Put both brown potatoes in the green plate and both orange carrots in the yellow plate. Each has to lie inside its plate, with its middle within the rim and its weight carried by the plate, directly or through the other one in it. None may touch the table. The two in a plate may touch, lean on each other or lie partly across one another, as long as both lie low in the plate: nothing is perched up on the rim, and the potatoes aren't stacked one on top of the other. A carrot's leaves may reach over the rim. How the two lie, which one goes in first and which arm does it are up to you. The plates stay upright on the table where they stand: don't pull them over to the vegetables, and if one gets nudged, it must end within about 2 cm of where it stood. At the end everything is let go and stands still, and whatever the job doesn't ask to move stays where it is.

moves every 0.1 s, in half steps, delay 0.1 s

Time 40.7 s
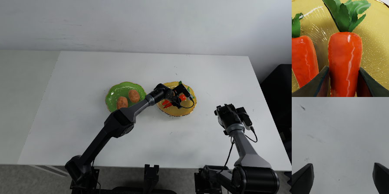C558 R600702334536591522530511405074 L547726381548583528548502412031

R500504497 L506514494
L506512494
R501504499 L506512494
R501504499 L506510494
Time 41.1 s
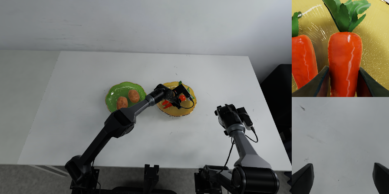C558 R601702334536591522531511405074 L547727381548583528548502412031

L504504496
L503500497
hold
hold
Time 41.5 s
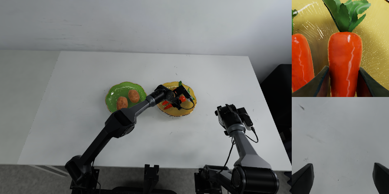C558 R601702334535591522531511405074 L547728380548584527548501412031

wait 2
L500500500500500500516
L500500500500500500516
L500498500500500500513
hold
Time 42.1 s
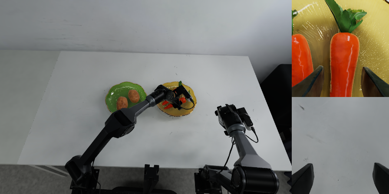C558 R601702334535591522531511405074 L547728380548584527548501412045

hold
hold
L499476499
L499454496
L487424487
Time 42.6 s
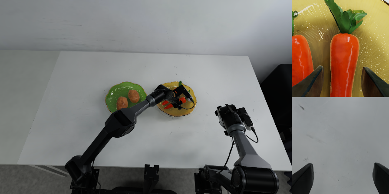C558 R601703334535591522531511405074 L548727380548583527548501412045

L476404479
L464396471
L454402467
L450422465
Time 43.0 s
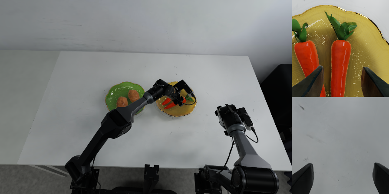C558 R601703334535591522531511405074 L545712377550582527548500412045

L453436468499500507500
L464462479499500507500
L476486490
L483502497
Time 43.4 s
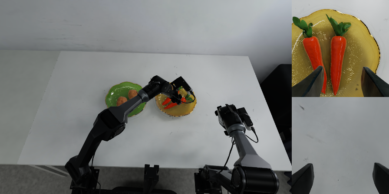C558 R601703334535591522531511405074 L541700373550582527548500412045

L484508499
L486506500
L486506500
L489502500
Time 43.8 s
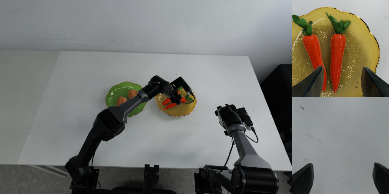C558 R601703334535591522531511405074 L540701373549583527548500412045

L493500501
hold
hold
hold
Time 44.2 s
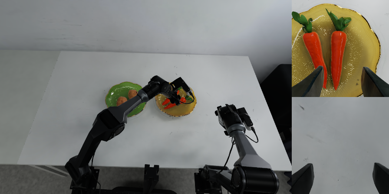C558 R601703334535591522531511405074 L539701372548584526548501412045

hold
hold
hold
hold
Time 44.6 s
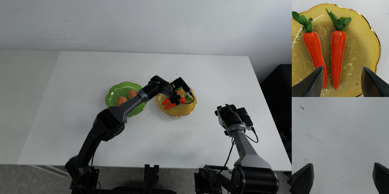C558 R601703334535591522531511405074 L539701372548584526548501412045

hold
hold
hold
hold
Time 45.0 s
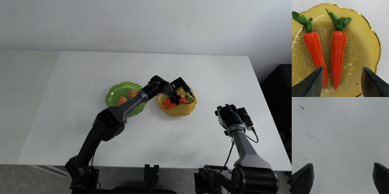C558 R601703334535591522531511405074 L539701372548584526548501412045

hold
hold
hold
hold
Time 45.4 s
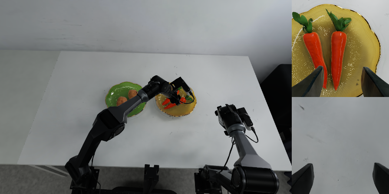C558 R601703334535591522531511405074 L539701372548584526548501412045

done
